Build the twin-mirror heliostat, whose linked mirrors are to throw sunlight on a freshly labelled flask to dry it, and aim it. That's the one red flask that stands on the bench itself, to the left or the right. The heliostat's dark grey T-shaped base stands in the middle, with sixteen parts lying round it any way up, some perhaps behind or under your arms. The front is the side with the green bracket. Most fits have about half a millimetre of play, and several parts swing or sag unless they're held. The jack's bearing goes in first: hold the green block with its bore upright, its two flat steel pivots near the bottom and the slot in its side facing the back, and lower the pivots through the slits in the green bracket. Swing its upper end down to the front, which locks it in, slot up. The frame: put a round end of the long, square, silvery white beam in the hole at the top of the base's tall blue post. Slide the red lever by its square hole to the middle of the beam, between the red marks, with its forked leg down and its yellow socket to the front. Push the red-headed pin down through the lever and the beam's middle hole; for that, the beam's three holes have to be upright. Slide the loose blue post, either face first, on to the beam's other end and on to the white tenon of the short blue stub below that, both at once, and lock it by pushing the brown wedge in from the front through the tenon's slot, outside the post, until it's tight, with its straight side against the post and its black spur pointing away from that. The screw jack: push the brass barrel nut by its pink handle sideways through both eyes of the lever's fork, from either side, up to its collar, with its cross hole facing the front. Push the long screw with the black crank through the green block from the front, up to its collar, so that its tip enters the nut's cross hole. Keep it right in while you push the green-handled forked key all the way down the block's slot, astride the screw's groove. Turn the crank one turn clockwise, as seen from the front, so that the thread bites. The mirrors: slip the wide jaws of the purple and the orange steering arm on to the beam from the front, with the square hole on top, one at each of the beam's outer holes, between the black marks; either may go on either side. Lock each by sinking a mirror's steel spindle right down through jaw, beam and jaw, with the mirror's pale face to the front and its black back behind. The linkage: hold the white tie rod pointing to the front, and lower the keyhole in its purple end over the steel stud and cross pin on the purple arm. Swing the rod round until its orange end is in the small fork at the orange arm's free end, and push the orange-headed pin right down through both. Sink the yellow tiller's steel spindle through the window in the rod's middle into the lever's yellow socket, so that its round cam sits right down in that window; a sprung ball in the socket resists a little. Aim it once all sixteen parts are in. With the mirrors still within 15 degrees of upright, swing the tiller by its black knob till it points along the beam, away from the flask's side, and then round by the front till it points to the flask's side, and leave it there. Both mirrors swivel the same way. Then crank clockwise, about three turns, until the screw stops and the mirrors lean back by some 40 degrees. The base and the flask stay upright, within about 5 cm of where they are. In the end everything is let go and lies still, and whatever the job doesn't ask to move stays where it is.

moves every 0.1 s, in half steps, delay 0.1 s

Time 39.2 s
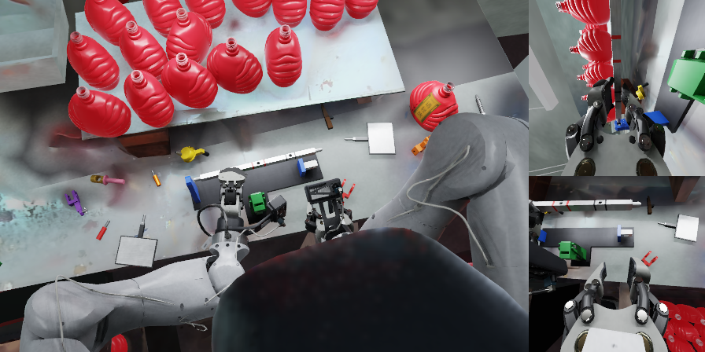C572 R528728314479561576597501526039e568623300 L481726330501517599503599483012e423665246

L489502495
L488502497
L486504496
L486502498
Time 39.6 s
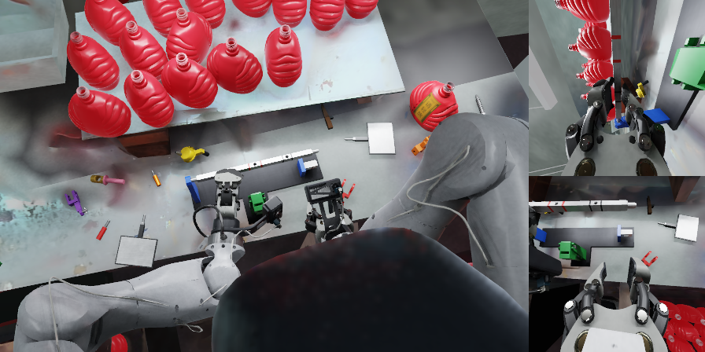C572 R528728314479561576597501526039e568623300 L479726329501518598503598482012e421664245

L486502498
L484502498
L484502498
L490502497
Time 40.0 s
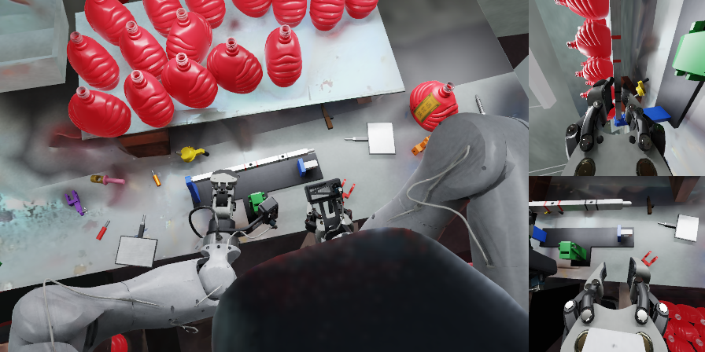C572 R528728314479561576597501526039e568623300 L476726329501517598503598482012e420664244

L496502499
hold
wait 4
L498500499500498500514
L498500499500498500513
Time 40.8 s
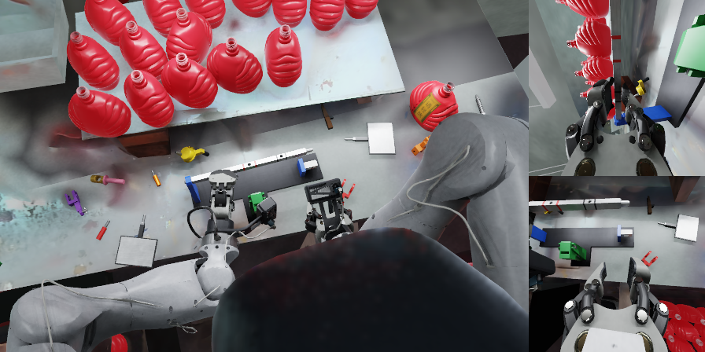C572 R528728314479561576597501526039e568623300 L476726329501517598503598483012e419664244

L498502499500498500510
hold
hold
hold
